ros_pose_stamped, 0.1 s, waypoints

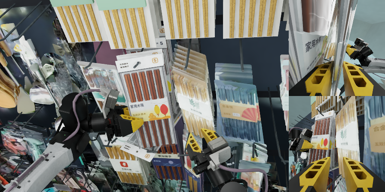R 228 -141 1136, 76 50 41, 54 -84 4, 28. L 262 21 1155, 13 -99 -1, -95 -13 29, 18. Camera -248 -204 1743, 69 26 -67, 19 -96 -18
right_pose: {position: {x: 0.2283, y: -0.1412, z: 1.1365}, orientation: {x: -0.519, y: -0.166, z: -0.808, w: 0.225}}
right_gripper: {position: 0.0279}
left_pose: {position: {x: 0.2617, y: 0.0210, z: 1.1553}, orientation: {x: 0.596, y: -0.384, z: 0.458, w: 0.536}}
left_gripper: {position: 0.0182}

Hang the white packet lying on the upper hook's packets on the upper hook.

right_pose: {position: {x: 0.2415, y: -0.1121, z: 1.1298}, orientation: {x: -0.527, y: -0.219, z: -0.807, w: 0.154}}
right_gripper: {position: 0.0277}
left_pose: {position: {x: 0.2544, y: 0.0539, z: 1.1611}, orientation: {x: 0.611, y: -0.351, z: 0.494, w: 0.509}}
left_gripper: {position: 0.0177}
